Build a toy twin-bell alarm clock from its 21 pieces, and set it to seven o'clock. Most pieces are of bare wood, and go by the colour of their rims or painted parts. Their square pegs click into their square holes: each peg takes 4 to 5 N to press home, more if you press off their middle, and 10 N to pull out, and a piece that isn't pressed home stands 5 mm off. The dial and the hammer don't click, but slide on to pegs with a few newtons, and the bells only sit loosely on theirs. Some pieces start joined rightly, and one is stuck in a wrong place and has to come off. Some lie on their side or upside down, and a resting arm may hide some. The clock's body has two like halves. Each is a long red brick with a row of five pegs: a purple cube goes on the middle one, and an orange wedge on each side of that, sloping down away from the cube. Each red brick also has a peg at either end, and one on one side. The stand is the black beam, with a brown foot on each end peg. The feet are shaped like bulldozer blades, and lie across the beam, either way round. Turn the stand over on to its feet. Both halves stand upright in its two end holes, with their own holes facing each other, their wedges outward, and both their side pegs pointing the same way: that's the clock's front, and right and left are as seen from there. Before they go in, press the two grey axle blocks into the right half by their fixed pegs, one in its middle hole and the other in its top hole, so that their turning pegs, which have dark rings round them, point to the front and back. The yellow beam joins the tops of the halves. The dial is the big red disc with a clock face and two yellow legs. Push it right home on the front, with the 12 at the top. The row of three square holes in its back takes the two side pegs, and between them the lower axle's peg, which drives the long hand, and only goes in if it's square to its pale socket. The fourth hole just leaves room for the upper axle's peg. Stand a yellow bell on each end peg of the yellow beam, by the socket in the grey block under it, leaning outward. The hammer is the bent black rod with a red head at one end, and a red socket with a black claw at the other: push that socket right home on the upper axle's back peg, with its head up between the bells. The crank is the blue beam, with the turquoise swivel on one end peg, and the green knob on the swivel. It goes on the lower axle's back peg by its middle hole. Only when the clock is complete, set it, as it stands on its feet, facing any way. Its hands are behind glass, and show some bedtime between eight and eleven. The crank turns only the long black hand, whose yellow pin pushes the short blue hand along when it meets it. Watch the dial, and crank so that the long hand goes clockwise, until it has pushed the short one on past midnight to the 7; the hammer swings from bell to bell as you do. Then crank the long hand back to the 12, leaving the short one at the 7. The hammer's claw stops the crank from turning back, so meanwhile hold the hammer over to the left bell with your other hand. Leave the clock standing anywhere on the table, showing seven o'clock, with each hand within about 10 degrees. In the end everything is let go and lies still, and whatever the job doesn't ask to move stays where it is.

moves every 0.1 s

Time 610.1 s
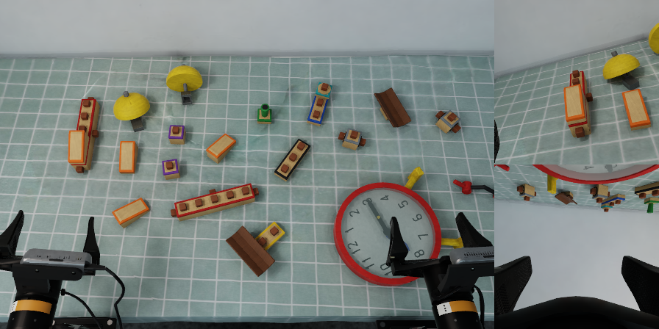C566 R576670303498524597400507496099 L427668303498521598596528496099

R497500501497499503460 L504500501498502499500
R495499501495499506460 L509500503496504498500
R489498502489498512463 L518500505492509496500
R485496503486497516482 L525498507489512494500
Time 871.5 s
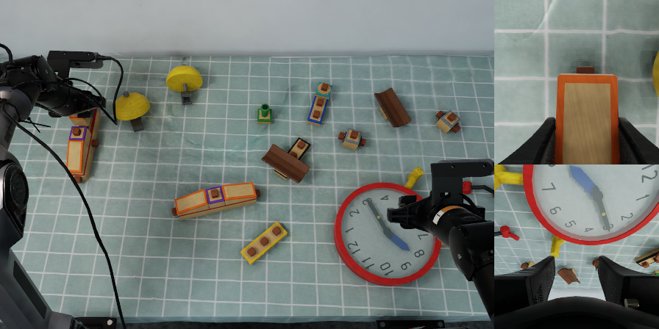C566 R578681313502586552400504499047 L417698371501596529600500494031

R502493503503500499500 L501506497
R502493502503500500500 L501505497
R502493502503500500500 L500505497
R501493503503500499500 L500505497
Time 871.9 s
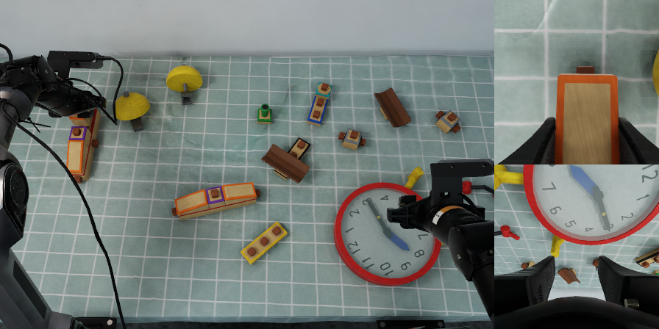C566 R577681313502585552400504499047 L417699371501596528600500494031

R502493503503500499500 L500505497
R502493502503500500500 L501505497
R502493503503500500500 L501505497
R501493502503500500500 L500505497
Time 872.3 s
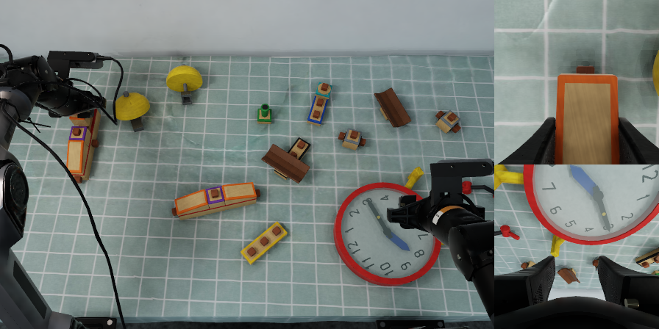C566 R577681313502585552400504498047 L417699371501596528600500494031

R502493503503500500500 L500505497
R502493503503500500500 L501505498
R502493503503500499500 L501505498
R502493503503500499500 L500505497
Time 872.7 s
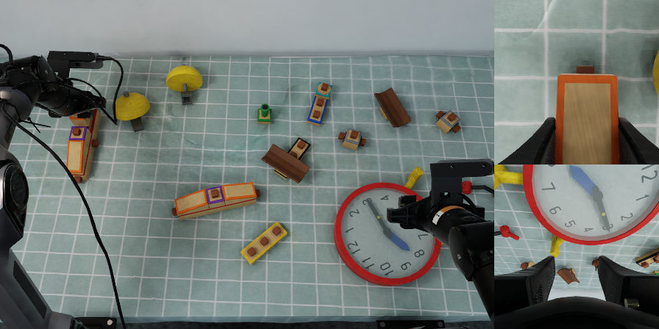C566 R577681313502586552400504498047 L417699371501596528600500494031

R502492503503501500500 L500505498
R502492503503500500500 L501505498
R502493503503500499500 L501505498
R502492503503500500500 L500505498
R502493503503501500500 L500505498
R502493503503500500500 L501505498
R502492503503501500500 L501505498
R502492503503501500500 L500505497
R502493503503501500500 L500505497
R501493503503500500500 L500505498
R501493503503500500500 L501505498
R502492503503500500500 L501505498
R502492503503501500500 L500505498
R502493503503500500500 L500505498
R502493503503501500500 L501505498
R501492503503501500500 L500505498
R502492503503501500500 L500505498
R502492503503500500500 L501505498
R502493503503500499500 L501505497
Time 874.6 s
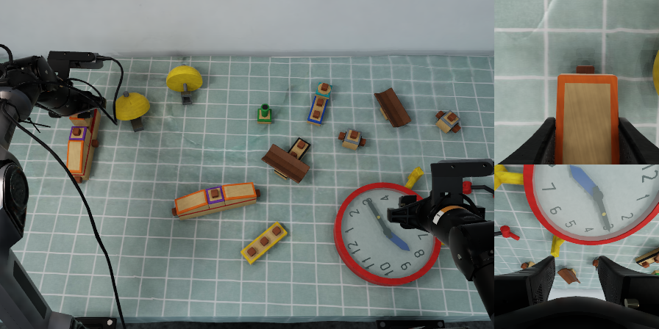C566 R578681313502586552400504498047 L417699371501596528600500494031

R501492503503500499500 L502506497
R501492503503500500500 L501506497
R502493503503500500500 L501505498
R502493503503500499500 L501504499
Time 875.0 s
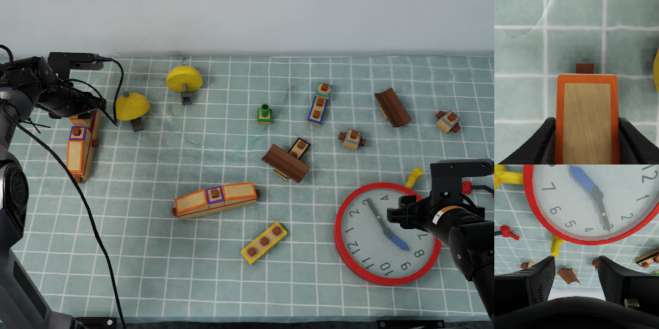C566 R577681313502586552400504498047 L417699371501596528600500494031

R502492503503500499500 L501504499
R502492503503501500500 L500504499
R502493503503501500500 L500504499
R502493502503500500500 L500504499
R502492503503500500500 L501504499
R502493503503500500500 L501504499
R502492503503500499500 L501504499
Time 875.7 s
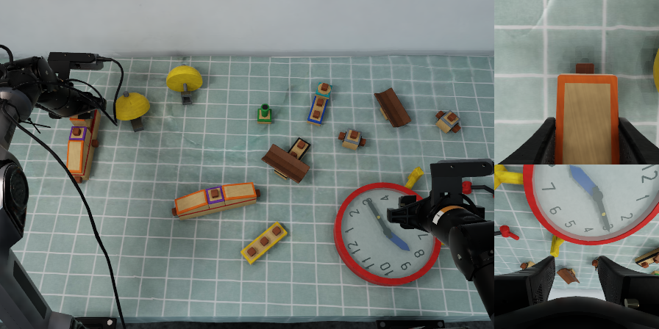C566 R577681313502586552400504498047 L417699371501596528600500494031

R502492503504501499500 L501504499
R502493503503501500500 L501504499
R503493503503501500500 L501504499
R502493503503500499500 L501503499
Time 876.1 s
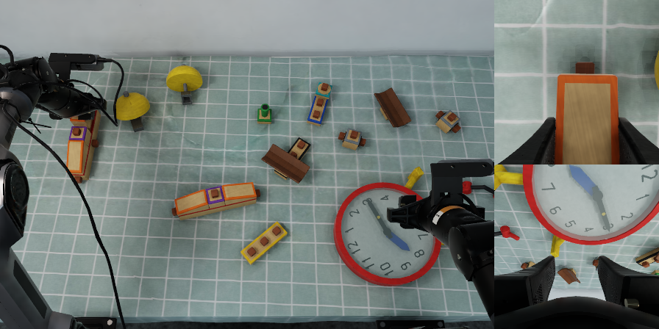C566 R577681313502585552400504499047 L417700370501596527600500494031

R502493502503500499500
R502493502503500500500
R502493503503500499500
R502493503503500499500
R502493502503500500500
R502493502503500500500
R501493503503500500500
R502493503503500499500
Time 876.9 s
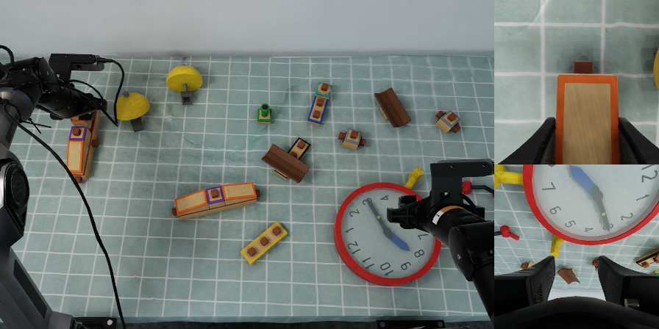C566 R577681313502586552400504498047 L417700370502596527600500494031

R502493503503500499500
R502492503503500500500
R502492503503500500500
R502493503503500500500
R502493503503501500500
R502492503503501499500 L500501501
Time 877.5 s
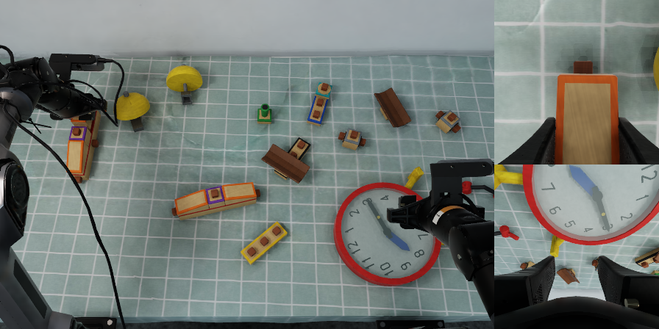C566 R577681313502586552400503498047 L417700370502596527600500494031

R502492503503501500500 L500503501
R503493503503500499500 L500503501
R502493503503500499500 L500504501
R502492503503500499500 L500506501
R502493503503500499500 L500507501
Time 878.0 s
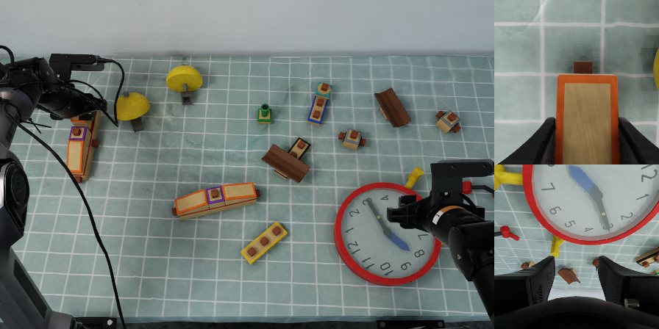C566 R577681313502585552400503499047 L417700370502596527600500494031

R503493503503500499500 L500507501
R502493502503500499500 L500507500
R502493502503500499500 L500507500
R502493503503500499500 L500507500
R503493503503500499500 L499507499
